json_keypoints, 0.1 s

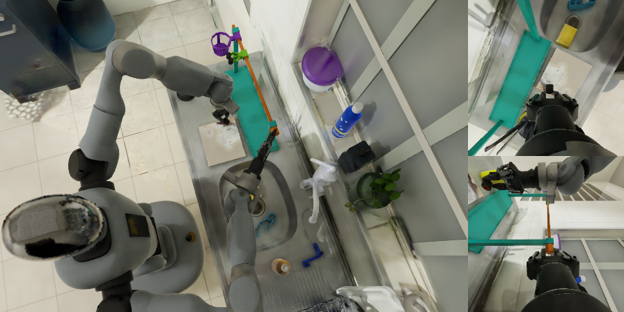R 612 201 312, 70 71 0, 0 0 100, 26. L 472 397 92, 4 -1 -100, -89 -45 -3, 26. Camera 347 -166 1444, 8 28 -96, 96 -29 0
{"right": {"points": [527.4, 116.0, 311.4, 611.7, 201.5, 288.7, 611.6, 201.5, 334.6]}, "left": {"points": [467.0, 398.9, 212.2, 451.5, 387.1, 91.6, 492.2, 407.3, 93.0]}}

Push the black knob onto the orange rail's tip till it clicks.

{"right": {"points": [527.1, 115.9, 311.7, 611.2, 201.5, 301.6, 611.2, 201.5, 321.6]}, "left": {"points": [451.0, 417.1, 270.7, 455.0, 412.9, 150.4, 473.0, 421.3, 152.4]}}
